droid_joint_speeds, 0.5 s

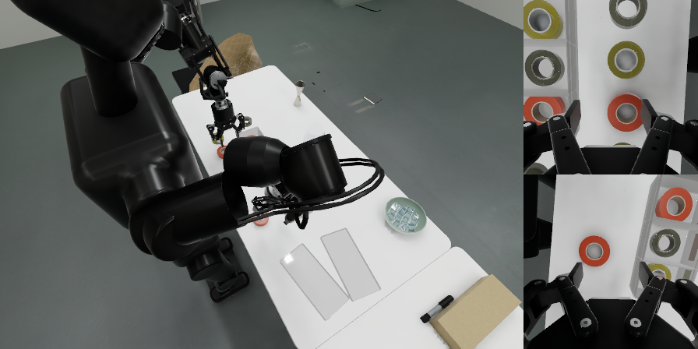R joints 108 -24 -48 106 73 -16 -17, 269 -129 95, -2 23 -97, 99 16 2, 76. L joints -103 33 47 -108 -71 21 15, 270 189 92, 1 -18 -98, -100 2 -1, 66. Camera 49 -468 846, 28 50 -82, 88 -48 0

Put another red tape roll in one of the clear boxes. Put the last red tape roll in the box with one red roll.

[-0.37, 0.16, 0.03, -0.11, -0.23, 0.06, 0.20, 0.12, 0.34, -0.04, 0.10, 0.13, 0.18, -0.17, -0.21, 0.12]
